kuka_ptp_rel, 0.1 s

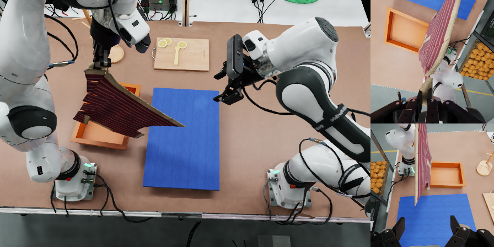R joints 26 -47 21 -125 41 107 -46, 153 -100 578, 3 60 -80, 100 -4 1, 79. L joints -71 7 4 -44 10 24 16, 154 249 683, -12 42 -90, -96 -27 0, 12. Camera -276 0 1282, 40 -1 -92, 3 -100 2

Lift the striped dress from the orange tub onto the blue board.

R: PTP_REL {A1 -0.17, A2 -0.09, A3 0.15, A4 -0.03, A5 0.08, A6 0.06, A7 0.11}
R: GRIP(78.8)
L: PTP_REL {A1 0.01, A2 0.11, A3 0.01, A4 0.16, A5 0.02, A6 -0.06, A7 0.05}
L: GRIP(0.0)
